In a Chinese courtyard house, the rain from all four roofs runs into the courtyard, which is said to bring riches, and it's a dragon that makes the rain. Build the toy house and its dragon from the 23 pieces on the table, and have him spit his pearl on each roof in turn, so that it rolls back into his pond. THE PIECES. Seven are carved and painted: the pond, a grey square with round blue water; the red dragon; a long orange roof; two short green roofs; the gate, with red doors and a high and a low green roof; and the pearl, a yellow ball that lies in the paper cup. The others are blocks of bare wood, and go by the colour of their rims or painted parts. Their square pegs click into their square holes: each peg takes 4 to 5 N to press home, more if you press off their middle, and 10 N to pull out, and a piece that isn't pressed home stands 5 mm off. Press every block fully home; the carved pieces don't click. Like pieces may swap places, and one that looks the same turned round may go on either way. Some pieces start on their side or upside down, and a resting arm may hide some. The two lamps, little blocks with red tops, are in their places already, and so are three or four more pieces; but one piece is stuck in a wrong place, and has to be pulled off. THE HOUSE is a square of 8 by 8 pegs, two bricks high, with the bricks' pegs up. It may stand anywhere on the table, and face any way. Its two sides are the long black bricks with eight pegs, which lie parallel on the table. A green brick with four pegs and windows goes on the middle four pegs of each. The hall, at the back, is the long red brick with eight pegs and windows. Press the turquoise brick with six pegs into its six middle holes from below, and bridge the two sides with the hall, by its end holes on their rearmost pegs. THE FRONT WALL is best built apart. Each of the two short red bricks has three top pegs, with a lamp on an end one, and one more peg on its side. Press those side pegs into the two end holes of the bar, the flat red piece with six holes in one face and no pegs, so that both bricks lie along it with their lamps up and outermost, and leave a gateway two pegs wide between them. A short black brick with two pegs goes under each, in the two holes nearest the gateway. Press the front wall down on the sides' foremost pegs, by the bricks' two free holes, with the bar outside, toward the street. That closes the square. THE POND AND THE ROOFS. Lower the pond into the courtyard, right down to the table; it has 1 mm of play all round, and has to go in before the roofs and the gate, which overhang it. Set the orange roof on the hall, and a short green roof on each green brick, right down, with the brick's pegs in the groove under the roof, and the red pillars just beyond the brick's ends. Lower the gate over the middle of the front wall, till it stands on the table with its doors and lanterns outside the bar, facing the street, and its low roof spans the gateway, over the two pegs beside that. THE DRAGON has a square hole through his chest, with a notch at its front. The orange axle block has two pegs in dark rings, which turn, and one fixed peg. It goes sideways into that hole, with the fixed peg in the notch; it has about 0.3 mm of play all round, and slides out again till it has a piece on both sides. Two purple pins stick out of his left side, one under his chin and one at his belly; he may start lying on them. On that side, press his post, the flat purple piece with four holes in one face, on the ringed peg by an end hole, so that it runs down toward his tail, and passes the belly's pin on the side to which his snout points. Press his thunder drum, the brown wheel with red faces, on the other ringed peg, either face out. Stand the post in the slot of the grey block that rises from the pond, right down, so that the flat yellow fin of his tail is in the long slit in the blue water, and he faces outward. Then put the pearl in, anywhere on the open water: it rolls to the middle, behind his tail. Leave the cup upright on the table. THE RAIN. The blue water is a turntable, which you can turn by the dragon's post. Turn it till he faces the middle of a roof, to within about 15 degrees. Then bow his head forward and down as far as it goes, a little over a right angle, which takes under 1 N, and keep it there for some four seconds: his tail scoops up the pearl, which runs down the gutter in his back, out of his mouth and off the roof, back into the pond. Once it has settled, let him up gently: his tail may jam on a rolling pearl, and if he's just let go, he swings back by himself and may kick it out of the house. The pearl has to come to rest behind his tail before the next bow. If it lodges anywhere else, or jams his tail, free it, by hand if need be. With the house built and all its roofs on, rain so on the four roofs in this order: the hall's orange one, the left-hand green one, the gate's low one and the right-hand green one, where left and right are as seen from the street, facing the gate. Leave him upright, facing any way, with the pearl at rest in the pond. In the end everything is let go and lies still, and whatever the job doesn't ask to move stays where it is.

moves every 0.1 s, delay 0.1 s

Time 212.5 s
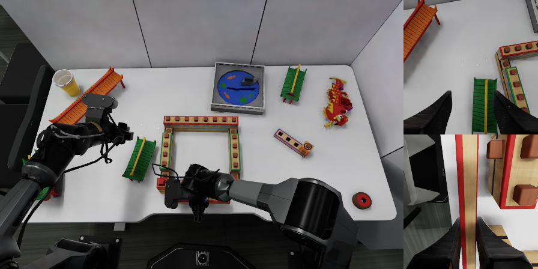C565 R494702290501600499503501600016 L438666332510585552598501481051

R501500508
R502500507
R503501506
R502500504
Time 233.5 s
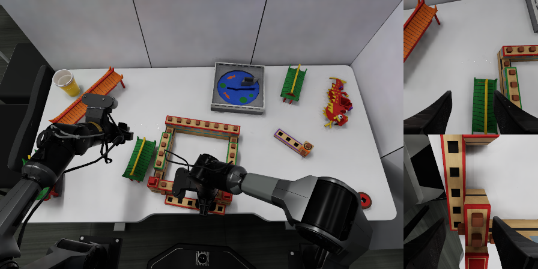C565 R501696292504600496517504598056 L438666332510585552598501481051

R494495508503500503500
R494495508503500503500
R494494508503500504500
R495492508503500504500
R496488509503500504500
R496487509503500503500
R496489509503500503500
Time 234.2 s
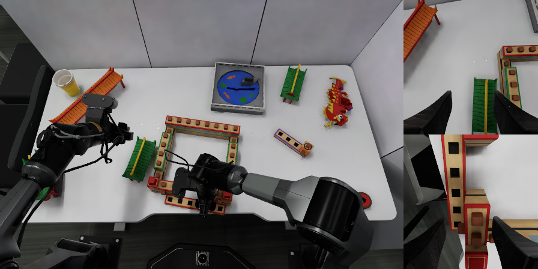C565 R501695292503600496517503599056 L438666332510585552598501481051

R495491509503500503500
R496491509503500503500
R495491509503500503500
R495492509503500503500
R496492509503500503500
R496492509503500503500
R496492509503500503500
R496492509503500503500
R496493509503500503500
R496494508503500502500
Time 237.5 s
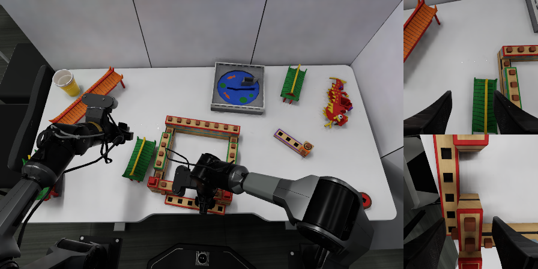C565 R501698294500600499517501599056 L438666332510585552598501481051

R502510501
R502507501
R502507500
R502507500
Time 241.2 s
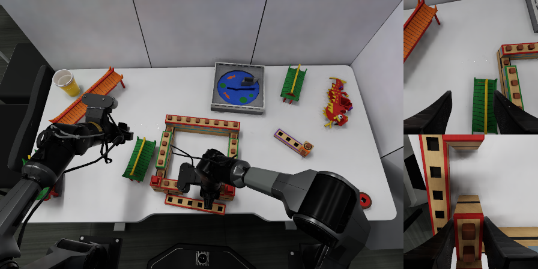C565 R504700298500600498513502599031 L438666332510585552598501481051

R518500513
R518500512501500499500
R519500512
R520501511500501499500
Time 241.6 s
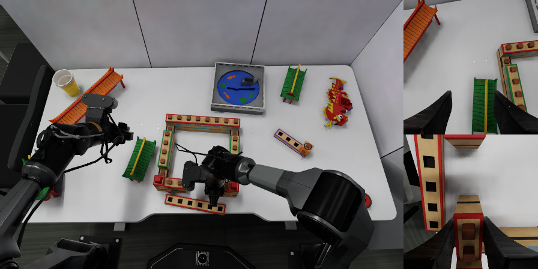C565 R507700300500600498509502600031 L438666332510585552598501481051

R520500509
R519500508
R516500506500504499500
R513500504500505498500
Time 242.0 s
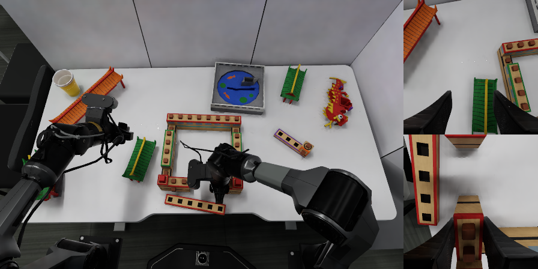C565 R510700301499600499506501600031 L438666332510585552598501481051

R511500503500505498500
R510500503500505498500
R510500503500505498500
R510500503500505498500
R510500503500505498500
R510500503500505498500
R505500501500503499525
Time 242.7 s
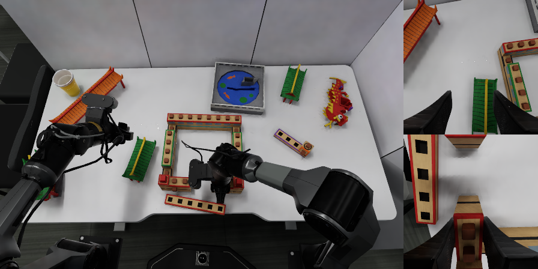C565 R510700301499600499505501600031 L438666332510585552598501481051

R499500500500500500525
R495499499500497501516
R492498496500496502500
R492492495499496501500
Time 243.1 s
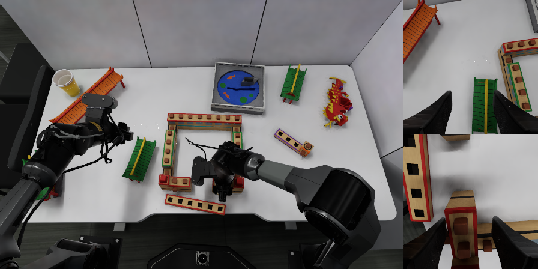C565 R512700303500600499510501599056 L438666332510585552598501481051

R492485495499496501500
R492476495500496502500
R492468495500496502500
R492470495500496502500
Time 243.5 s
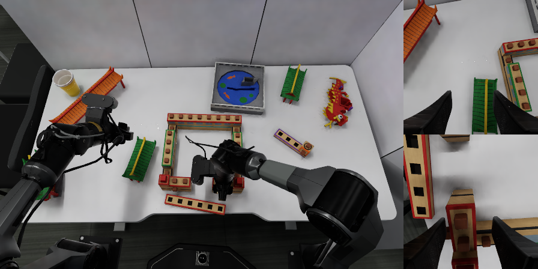C565 R512696303500600500510500599056 L438666332510585552598501481051

R491475495499496502500
R492484494499495501500
R492489494499495501500
R492492494499495502500
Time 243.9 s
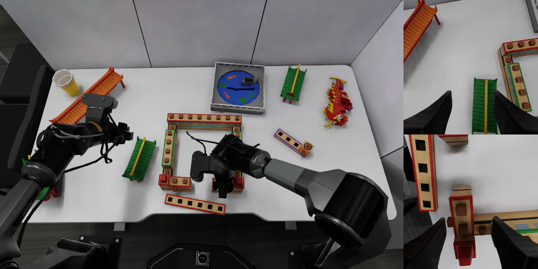C565 R512691303501600500510500599056 L438666332510585552598501481051

R491493495500496502500
R491493495500496502500
R491493495500496502500
R491493495500496502500
R491493495500496502500
R491493495500496502500
R491493495500496502500
R491493495500496502500
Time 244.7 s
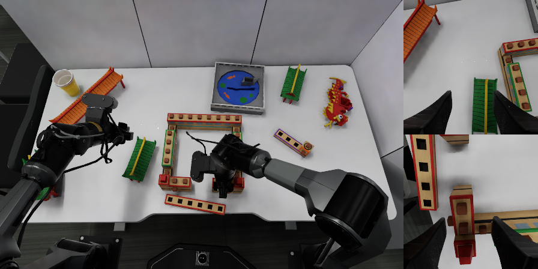C565 R512691303500600500510500600056 L438666332510585552598501481051

R492495495500496502500
R495497496499497502500
R497499497
R498499498
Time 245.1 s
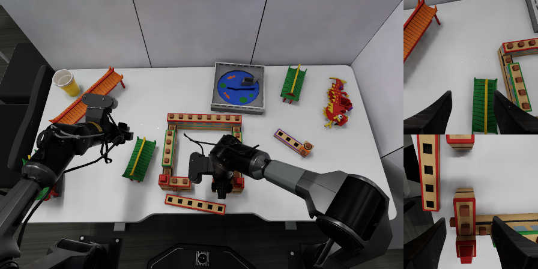C565 R511690303499600500506500600056 L438666332510585552598501481051

R498500499
hold
hold
hold
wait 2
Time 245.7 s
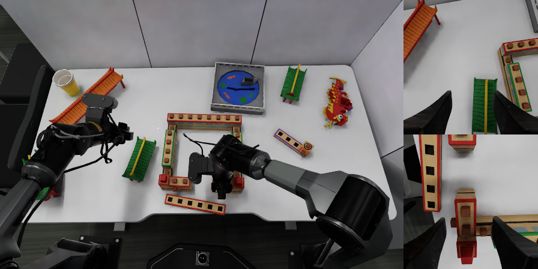C565 R510690302499600500506501600056 L438666332510585552598501481051

hold
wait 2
R497500492
R494500485
R490500473
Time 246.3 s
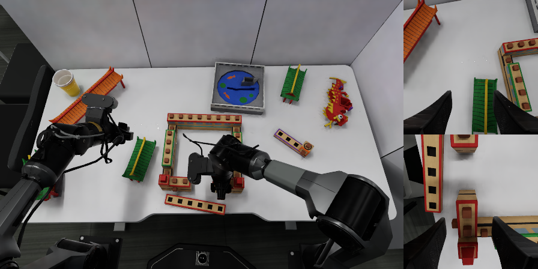C565 R508689300498600499505501600056 L438666332510585552598501481051

R488501464
R488502463
R489503466500503499500
R492515476500508499500
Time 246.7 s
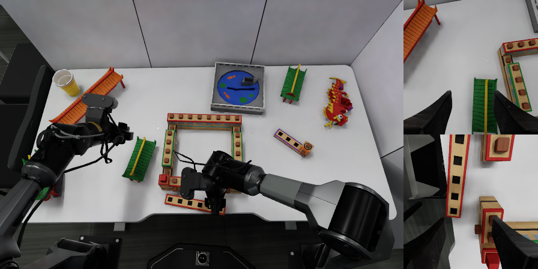C565 R505689290499600499505501600056 L438666332510585552598501481051

R495527484500514498500
R498529492500513499500
R499527497500509499500
R500517499501504499500
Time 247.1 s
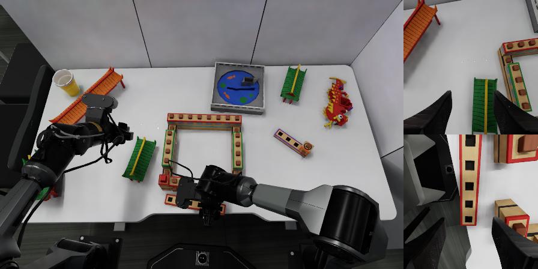C565 R503696286500600498518502598056 L438666332510585552598501481051

R500510500
R501507500
R501506500
R501506500
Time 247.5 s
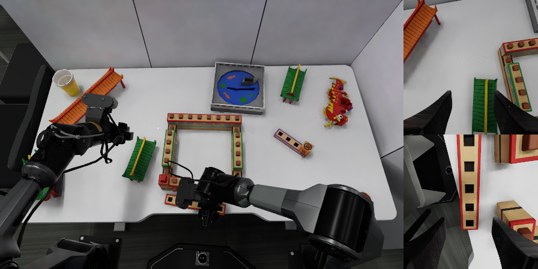C565 R503697285500600498519502598056 L438666332510585552598501481051

R502506500
R502506500
R501506500
R501506501
R501506501
R501506501
R501506501
R501505501
R502504500
R501503499
R501502499
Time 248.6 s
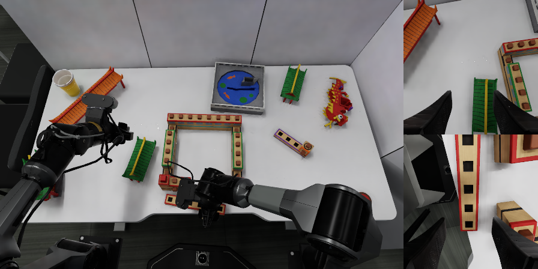C565 R503698286501600499519501598056 L438666332510585552598501481051

R501502500
R501502500
R501502500
R501502500
R501502500
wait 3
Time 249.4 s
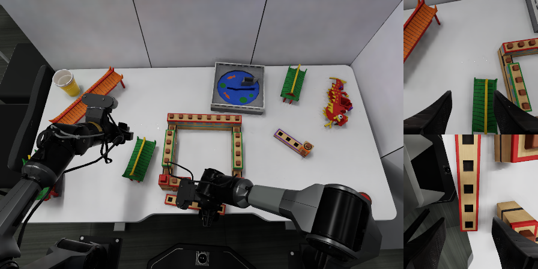C565 R503699286501600499519501598056 L438666332510585552598501481051

hold
R500508500500500500496
R499515500
R499522501
R499526501
R499524501
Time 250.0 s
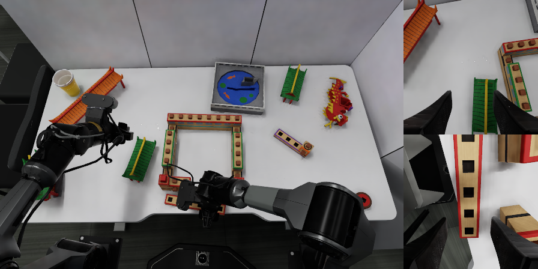C565 R503706286501600499518501598052 L438666332510585552598501481051

R500521501
R500512502
R499505502
hold
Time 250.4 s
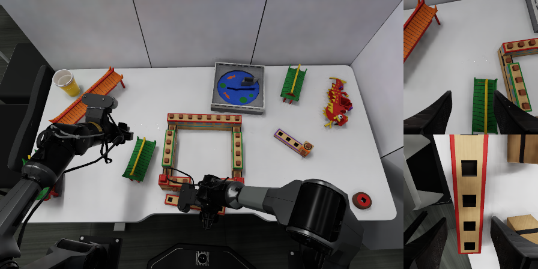C565 R503710285501600499518501598052 L438666332510585552598501481051

hold
hold
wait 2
R500499501500501501460
R500499501500500501460
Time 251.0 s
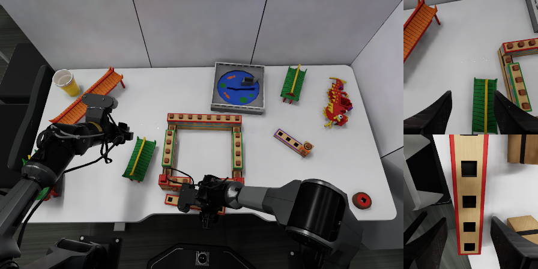C565 R503710285501600499518501598038 L438666332510585552598501481051

R500499500500500500462
R500499500500500500470
R500499500500500500470
R500499500500500500470
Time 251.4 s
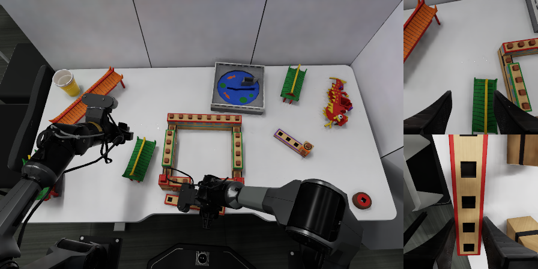C565 R503710286501600499518501598031 L438666332510585552598501481051

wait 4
R500490498 L501490501500500500485
R500480496 L501480502501500500485
R500466497 L504463500503504506492
R500455498 L507450497505508511500
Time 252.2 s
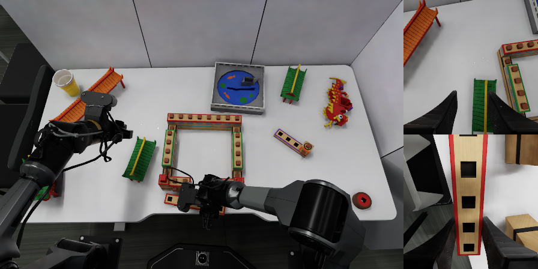C565 R503707285501600499519501598031 L439661333510584553598502480037

R498446499499502502490 L514457493510516521500
R498441499498504504490 L519469491514522528500
R499443498491513509490 L529485491519528530500
R500448496485522514490 L535494493521532529500
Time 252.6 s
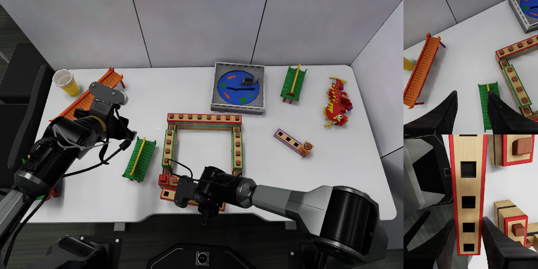C565 R502690286496600498523503597031 L445649331503577564586531459037

R499459500479532520490 L542498493524536525500
R496466503476537523490 L547497493525539522500
R495474508479535522490 L548497489524542518500
R494478511482532520490 L548499485523544517500
